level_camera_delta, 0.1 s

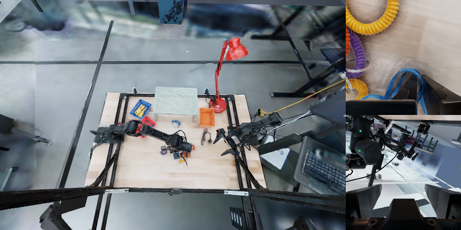R 278 845 176, -82 2 -58, 55 32 -77, 79. L 12 1029 207, 0 100 1, -98 0 -21, 4. Camera 1043, 0 90 43, 100 0 0

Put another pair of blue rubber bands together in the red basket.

R500500500500500500500 L499479501500500500496
